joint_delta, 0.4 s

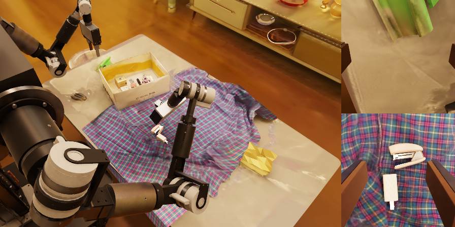R joints 145 -78 -117 -85 64 113 -50, 453 -175 140, -4 45 -89, 99 12 1, 42. L joints -120 -89 103 -109 -14 139 -21, 480 461 132, -4 -2 -100, 0 -100 2, 74. Camera 12 -788 1014, 42 52 -75, 77 -63 0

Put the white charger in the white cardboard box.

R487529516489512525454499
